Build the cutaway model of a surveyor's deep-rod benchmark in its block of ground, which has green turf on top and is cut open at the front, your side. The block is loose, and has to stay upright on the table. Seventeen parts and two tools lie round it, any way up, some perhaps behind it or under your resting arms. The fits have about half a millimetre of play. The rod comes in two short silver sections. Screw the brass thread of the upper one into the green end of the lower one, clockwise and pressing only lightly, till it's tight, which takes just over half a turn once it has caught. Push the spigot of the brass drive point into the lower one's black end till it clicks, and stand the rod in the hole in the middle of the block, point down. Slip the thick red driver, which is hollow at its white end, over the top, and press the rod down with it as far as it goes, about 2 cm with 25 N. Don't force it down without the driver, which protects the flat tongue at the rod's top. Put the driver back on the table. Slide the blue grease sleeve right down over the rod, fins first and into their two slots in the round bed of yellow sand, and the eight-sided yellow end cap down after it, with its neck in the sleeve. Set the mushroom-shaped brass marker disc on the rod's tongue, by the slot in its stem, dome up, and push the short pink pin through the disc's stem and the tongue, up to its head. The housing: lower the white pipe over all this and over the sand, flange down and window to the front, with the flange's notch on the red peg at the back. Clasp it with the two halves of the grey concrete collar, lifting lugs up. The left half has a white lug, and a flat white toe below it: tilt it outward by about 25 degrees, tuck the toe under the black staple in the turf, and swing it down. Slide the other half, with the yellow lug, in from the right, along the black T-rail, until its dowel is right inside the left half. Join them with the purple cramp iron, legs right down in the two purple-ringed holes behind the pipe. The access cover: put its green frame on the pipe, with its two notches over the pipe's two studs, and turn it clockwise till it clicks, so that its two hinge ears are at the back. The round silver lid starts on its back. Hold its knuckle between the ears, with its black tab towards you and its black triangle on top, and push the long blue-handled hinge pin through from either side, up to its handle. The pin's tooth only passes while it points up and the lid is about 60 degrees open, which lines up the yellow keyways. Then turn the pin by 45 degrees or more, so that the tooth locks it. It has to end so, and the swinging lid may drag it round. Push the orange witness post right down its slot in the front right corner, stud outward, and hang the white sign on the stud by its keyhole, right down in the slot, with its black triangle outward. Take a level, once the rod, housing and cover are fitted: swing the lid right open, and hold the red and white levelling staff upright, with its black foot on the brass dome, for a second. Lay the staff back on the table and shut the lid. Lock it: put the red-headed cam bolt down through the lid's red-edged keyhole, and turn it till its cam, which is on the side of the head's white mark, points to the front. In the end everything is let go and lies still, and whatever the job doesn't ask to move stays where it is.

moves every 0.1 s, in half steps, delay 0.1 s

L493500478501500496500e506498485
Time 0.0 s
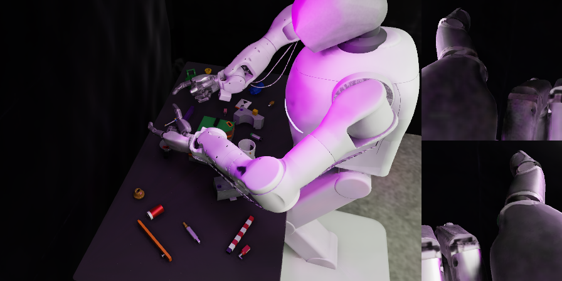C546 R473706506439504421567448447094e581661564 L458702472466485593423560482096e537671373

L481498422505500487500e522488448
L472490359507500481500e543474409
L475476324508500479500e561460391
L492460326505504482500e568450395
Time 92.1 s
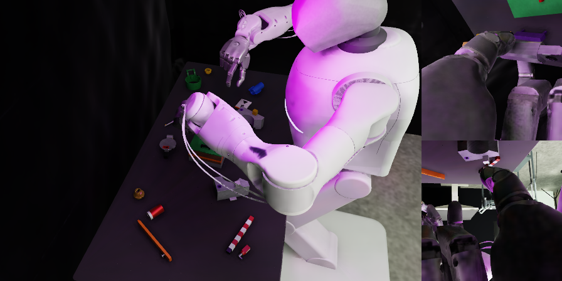C546 R518684495484587454572542555037e604651576 L489690457539578549408534519011e539641354

L523482541527486474492e499516502
L522478543528484470492e501518503
L520476542530482466492e501520503
L518474541531478465492e501522503
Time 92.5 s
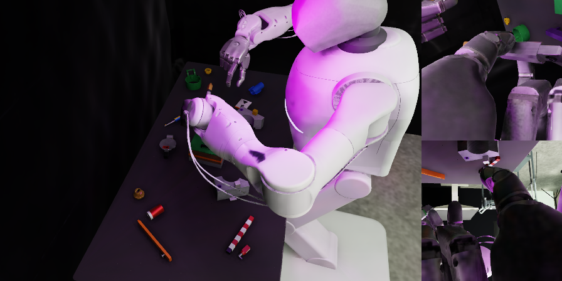C546 R518684495484587454572542555037e604651576 L494686466547556568415549518011e539644354

L515476538530476460492e504524501
L511478534528474455492e503524503
L506480528527472452492e503524503
L503486525526472450492e506526502
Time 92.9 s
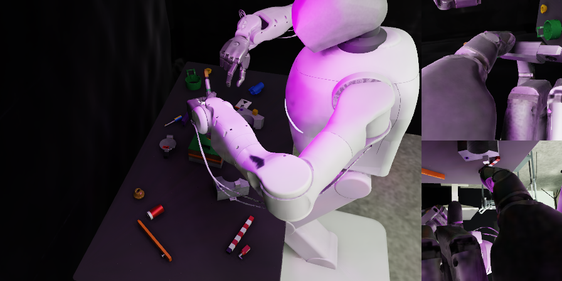C546 R518684495484587454572542555037e604651576 L497681473544524586431571516011e539649355

L501492520523472447492e506528502
L501498515519472445492e507526503
L500506511516472442492e508526501
L503514508514474441492e510526502
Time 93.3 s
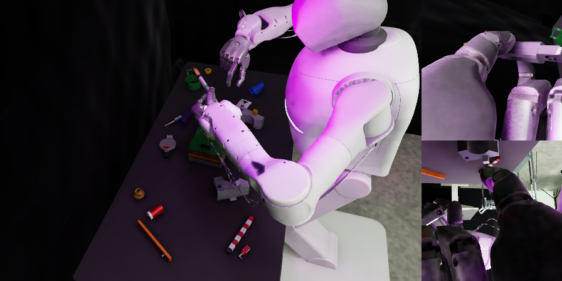C546 R518684495484587454572542555037e604651576 L497679477527494596462591517011e541655355

L507520505511478442492e510526502
L509524504509480442492e510524502
L515528501505482442492e511524500
L521530502504484446492e513522501
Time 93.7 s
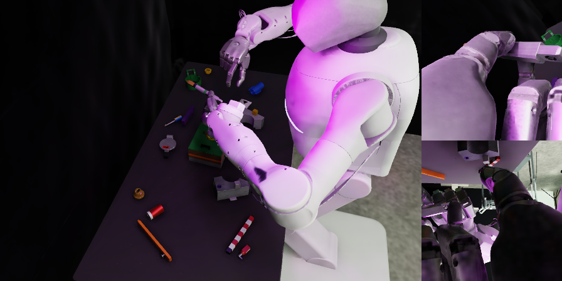C546 R518684495484587454572542555037e604651576 L499685478501479598507598521011e543661355

L525530501503486448492e511522500
L527528502502490449492e511520500
L530526501501492453492e511518500
L530522501499494457492e511516500
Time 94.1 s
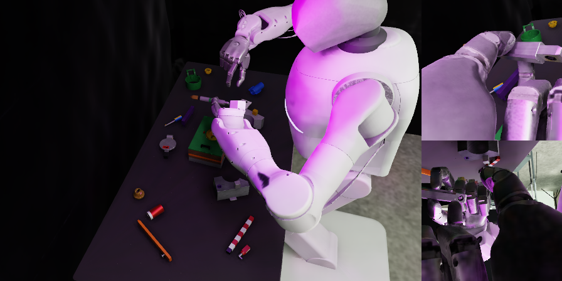C546 R518684495484587454572542555037e604651576 L504691478486480597537590524011e546664355

L527518502501496464492e508514501
L527514502501498470492e506510500
L523510500501498475492e506508500
L515506501500500483492e504506500
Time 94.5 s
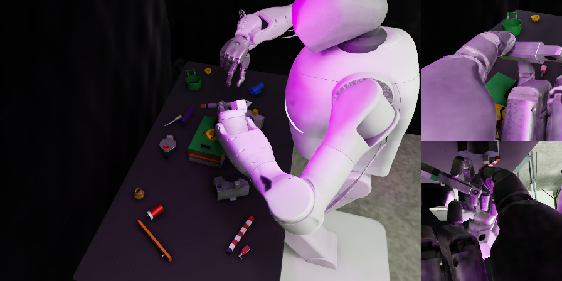C546 R518684495484587454572542555037e604651576 L510694478478485596559577525011e547667355

L508504501499500491492e502504501
L504500501e502502501
hold
hold
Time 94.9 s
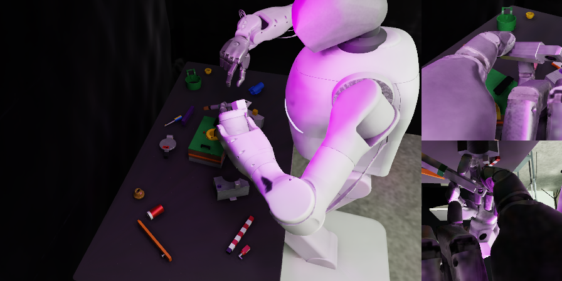C546 R518684495484587454572542555037e604651576 L511695478477486596563573525011e548668355

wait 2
R500502496497500501500e500502500
R497504486491498507500e496504499
R495506473484494513500e493508497
R496508464478492517500e489512496
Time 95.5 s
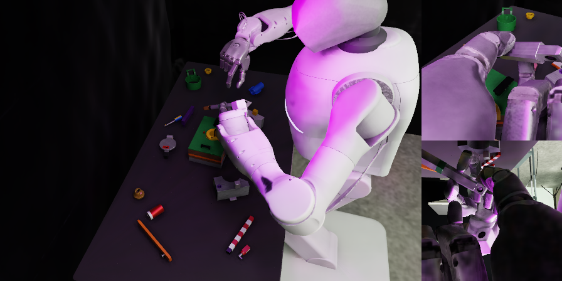C546 R518685493482584449569548554037e604652576 L511695478477486596563573525011e548668355

R500508460476492519500e488514493
R504508461476492519500e488514493
R507506466476494519500e490512494
R507504475482494514500e491510495
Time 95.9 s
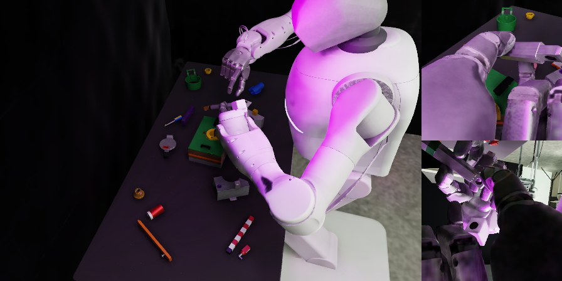C546 R518686484474571434558566548037e602654575 L511695478477486596563573525011e548668355

R505502487490496509500e495506496
R502500494e498502499
hold
hold
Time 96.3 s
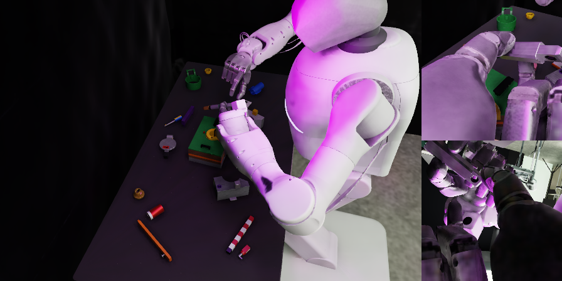C546 R519687482472565429553572544037e600656574 L511695478477486596563573525011e548668355

hold
hold
R497506497498500499489
R495510492498500499489
R494512489501500498495
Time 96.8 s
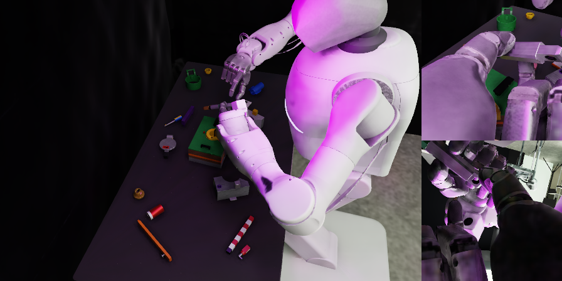C546 R518688481472564428553572544029e600656574 L511695478477486596563573525011e548668355

R494510489
R495510492
R496506494
R498506495
